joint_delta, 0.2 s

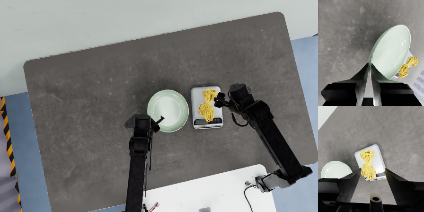R joints 17 111 110 -71 -3 47, 417 -177 159, 23 13 -96, -48 -84 -23, 68. L joints -15 104 88 -54 11 -45, 394 150 111, 23 -28 -93, 41 -84 35, 6. Camera 419 116 1171, 5 -1 -100, -23 -97 0

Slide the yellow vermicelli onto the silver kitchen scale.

L539502415605585525494
